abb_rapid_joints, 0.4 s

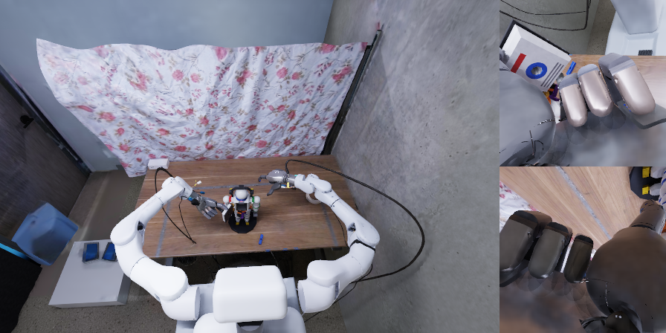R joints 1 -65 -65 -93 -9 26 20, 609 -130 235, 6 34 -94, -90 -39 -20, 84, tips -56 -108 237, -60 -208 243, -20 -140 138, -1 -142 133, 16 -149 128. L joints -21 60 84 -93 -54 53 -59, 435 102 255, -73 -68 0, 0 0 -100, 73, tips -94 122 213, -98 212 217, -43 152 124, -25 150 119, -8 162 111. Camera -118 13 1284, 65 -4 -76, -6 -100 1
T_ROB_R: MoveAbsJ [1.4,-65.5,-64.5,-92.7,-9.4,25.8,19.6], vmax, fine, tool0;
T_ROB_R: g_MoveTo 84.5;
T_ROB_R: Set_thumb [-56.2,-108.0,237.3];
T_ROB_R: Set_index [-59.6,-207.9,242.8];
T_ROB_R: Set_middle [-19.6,-140.0,138.0];
T_ROB_R: Set_ring [-0.9,-141.8,133.2];
T_ROB_R: Set_little [16.1,-149.3,128.0];
T_ROB_L: MoveAbsJ [-21.5,59.9,83.7,-93.2,-54.3,52.8,-59.0], vmax, fine, tool0;
T_ROB_L: g_MoveTo 72.8;
T_ROB_L: Set_thumb [-94.3,122.4,213.2];
T_ROB_L: Set_index [-97.8,212.4,217.3];
T_ROB_L: Set_middle [-42.9,152.4,124.0];
T_ROB_L: Set_ring [-25.0,150.1,118.6];
T_ROB_L: Set_little [-8.5,161.7,111.4];

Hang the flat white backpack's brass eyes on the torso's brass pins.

T_ROB_R: g_MoveTo 85.9;
T_ROB_R: Set_thumb [-56.0,-108.8,237.5];
T_ROB_R: Set_index [-59.4,-207.4,242.8];
T_ROB_L: MoveAbsJ [-20.8,59.6,83.9,-92.6,-54.1,52.0,-58.7], vmax, fine, tool0;
T_ROB_L: g_MoveTo 30.5;
T_ROB_L: Set_thumb [-94.4,122.0,213.1];
T_ROB_L: Set_middle [-42.8,152.4,124.1];
